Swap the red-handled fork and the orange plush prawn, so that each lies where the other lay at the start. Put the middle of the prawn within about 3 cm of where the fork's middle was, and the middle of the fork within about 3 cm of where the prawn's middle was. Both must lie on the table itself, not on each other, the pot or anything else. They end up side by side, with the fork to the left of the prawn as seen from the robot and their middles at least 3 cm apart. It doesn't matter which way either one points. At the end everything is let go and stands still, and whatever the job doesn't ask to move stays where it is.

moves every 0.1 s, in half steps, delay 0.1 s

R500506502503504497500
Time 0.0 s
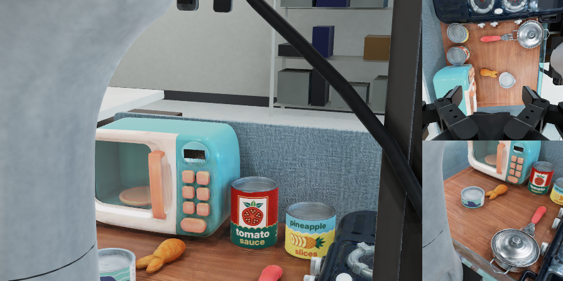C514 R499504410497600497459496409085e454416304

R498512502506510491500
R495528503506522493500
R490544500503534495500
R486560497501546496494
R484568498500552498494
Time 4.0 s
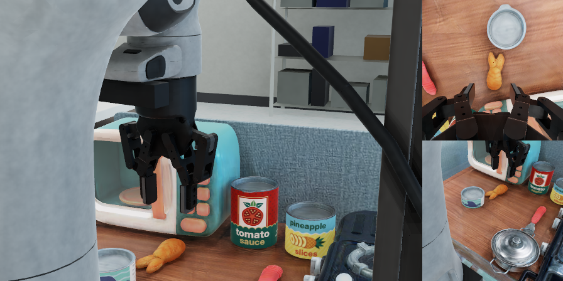C514 R487563419500600500416500554051e468410353

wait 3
R502496498
R502496498
R502496498
R502496498
R502496498
R502496498
R502496498
R502496498
R502496498
R502496498
hold
hold
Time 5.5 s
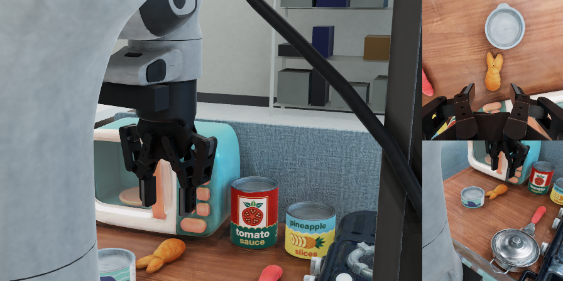C514 R487564420499600500416499554051e469410354

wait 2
R499502496
R499502496
R497510495498502500500
R497520497498506500500
R496540499498510500500
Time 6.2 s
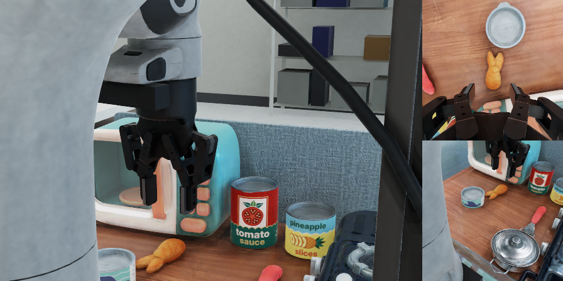C514 R487563420500600500416500554051e469410354

R493556503500512502500
R489568506501512506500
R487562505500508510500
R486560507498506508500
R488552510499506506500
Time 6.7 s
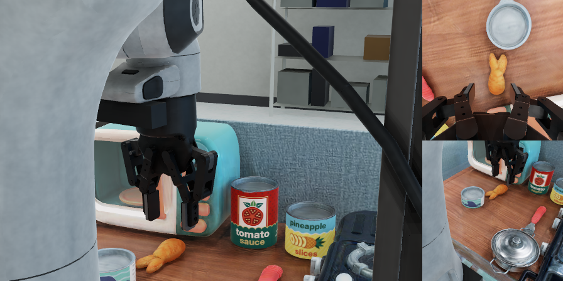C514 R487569419502600500418501557051e474412359

R493546515499506504500
R497544516500506502500
R499542514500506502500
R499542514
R499542512
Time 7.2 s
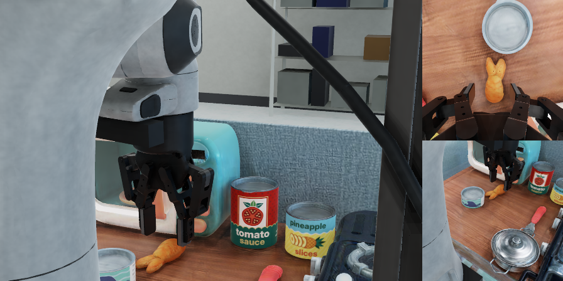C514 R486573418500600500418500557051e476414365

R501540513e495526560
R501534513498506502500e494524554
R501530513
R501524513
R508522512
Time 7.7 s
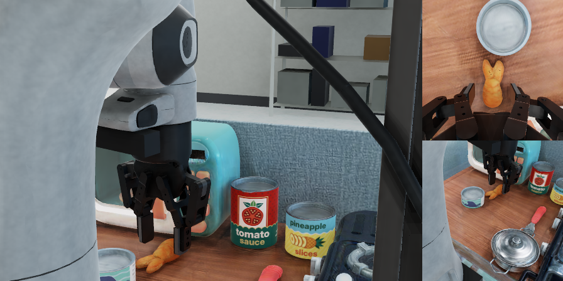C514 R485576419500600500419500559051e476415369

R510522510
R508522508
R507520508
R503518505
R501512504
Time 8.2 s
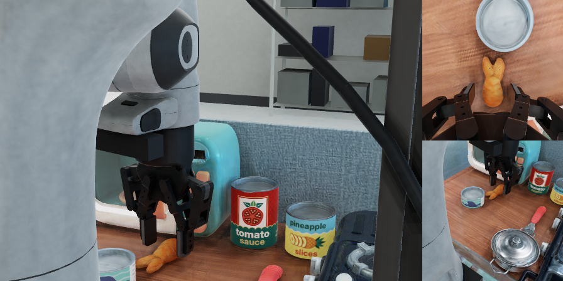C514 R486578420500600500419500559051e476416372

R500504502
hold
R500494500
R500492498
R498492498
R498492498
R498492498
R498492498
R498492498
R498492498
R499494496
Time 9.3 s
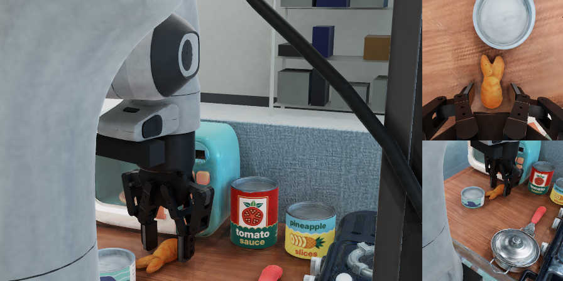C514 R486579421500600499419500559051e476418374

R499496494
R497498493
R497500493
R499500496
hold
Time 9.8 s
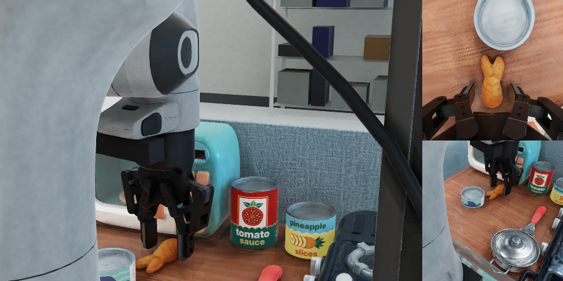C514 R486579420500600500419500559051e476417373

hold
hold
hold
R500500502500500500460
R500500502500500500460
R500500502500500500460
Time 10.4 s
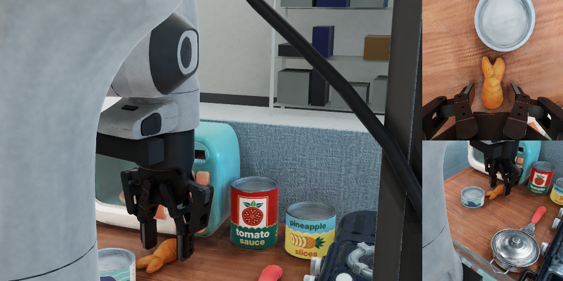C514 R486579420500600499419500559043e476417373

R500500502500500500465
R500500502500500500477
R500500502500500500477
R500500502500500500477
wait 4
R500490502
R500478502
R508454500500488500490
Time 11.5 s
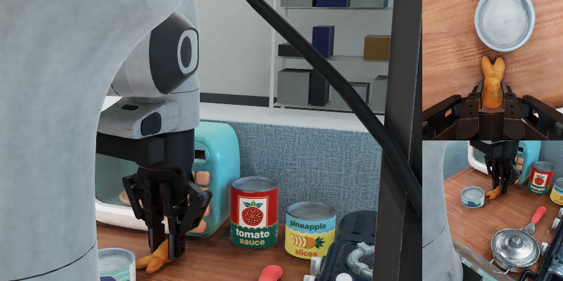C514 R486578420500600499419500559023e476417372

R517436498500478500490
R535438491502464500490
R551450483502456500490
R563472475502454500490
R566492470502452500490
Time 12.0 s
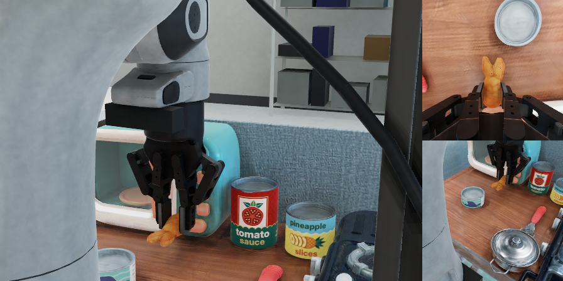C514 R490569420499600499410500543023e475413363

R562512469500454500490
R557524472500458500490
R546528479500468500490
R532536487500478498490
R523544491500486498490
